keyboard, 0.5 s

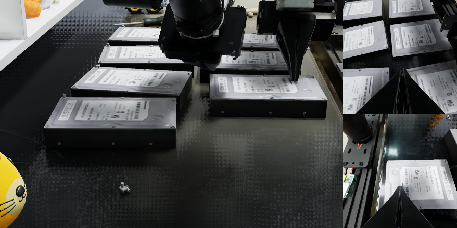R 163 231 760, -7 77 -64, -99 0 10, 0. L 53 225 786, 18 71 68, 96 2 -28, 4. Camera 270, 0 36 93, 100 0 0

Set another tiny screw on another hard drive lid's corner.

L> d1 x3
